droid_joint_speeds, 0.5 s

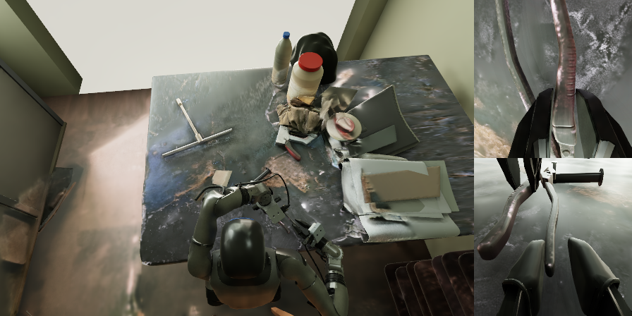R joints 47 -42 -27 -22 48 -19 57, 150 -210 31, 73 67 -15, 68 -73 0, 19. L joints -140 10 -123 10 -67 -4 -45, 199 -116 44, -12 -27 -95, -49 85 -18, 17. Camera -97 17 1045, 48 -1 -88, -6 -100 -1

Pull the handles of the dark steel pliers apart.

[-1.03, -0.50, 0.28, 1.09, 0.20, 0.07, 0.92, 0.78, 0.00, 0.00, 0.00, 0.00, 0.00, 0.00, 0.00, 1.00]
